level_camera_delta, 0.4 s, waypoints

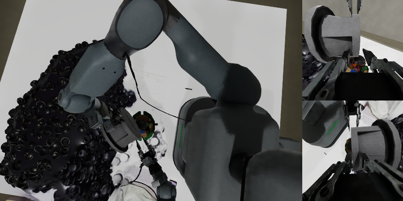R -148 753 -21, 36 89 -28, -83 18 -52, 21. L -64 842 -123, -49 18 85, 84 -17 52, 38. Camera 1187, 0 99 12, 100 0 0

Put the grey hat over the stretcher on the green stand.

R500500500500500500479 L497502503500499500462
